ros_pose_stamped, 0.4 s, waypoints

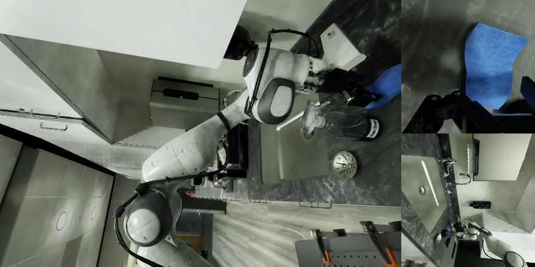R 516 -318 49, -2 1 -100, -100 -7 2, 70. Camera 130 -600 555, 54 83 -14, 2 -18 -98
pose: {position: {x: 0.5161, y: -0.3184, z: 0.0492}, orientation: {x: 0.731, y: -0.682, z: -0.012, w: 0.004}}
gripper: {position: 0.0698}

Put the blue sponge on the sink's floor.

pose: {position: {x: 0.5190, y: -0.3211, z: 0.0105}, orientation: {x: 0.737, y: -0.676, z: -0.003, w: 0.000}}
gripper: {position: 0.0876}
